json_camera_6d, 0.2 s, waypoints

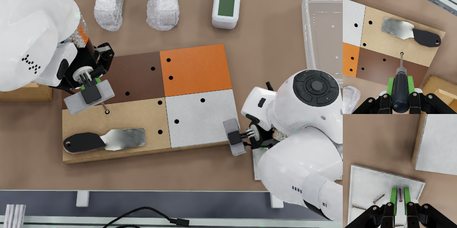R 234 69 858, 3 33 94, -29 -90 33, 16. L -168 -65 714, 3 34 94, -87 48 -14, 27. Camera 856, -3 -34 -94
{"right": {"position": [0.234, 0.069, 0.858], "rotation": [-0.957, 0.281, -0.070, -0.288, -0.901, 0.326], "gripper": 0.016}, "left": {"position": [-0.168, -0.065, 0.714], "rotation": [0.496, 0.811, -0.309, -0.868, 0.477, -0.141], "gripper": 0.027}}

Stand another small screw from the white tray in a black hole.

{"right": {"position": [0.239, 0.063, 0.841], "rotation": [-0.956, 0.248, -0.157, -0.287, -0.900, 0.328], "gripper": 0.015}, "left": {"position": [-0.168, -0.064, 0.715], "rotation": [0.796, 0.561, -0.225, -0.604, 0.755, -0.255], "gripper": 0.000}}
